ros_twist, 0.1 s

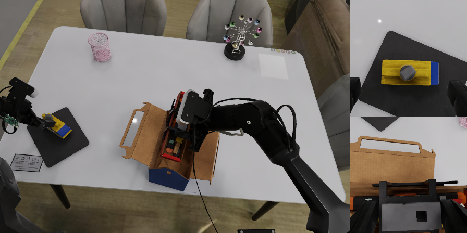R 319 -13 267, 32 58 -75, 95 -23 23, 59. L 383 442 125, 40 -23 -89, -51 -86 0, 89. Camera 6 47 814, 51 -6 -86, 3 -100 9

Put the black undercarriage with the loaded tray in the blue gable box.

right_twist: {linear: {x: -0.029, y: 0.019, z: -0.035}, angular: {x: 0.00, y: 0.00, z: 0.00}}
right_gripper: {position: 0.049}
left_twist: {linear: {x: 0.000, y: 0.000, z: 0.000}, angular: {x: 0.00, y: 0.00, z: 0.00}}
left_gripper: {position: 0.090}
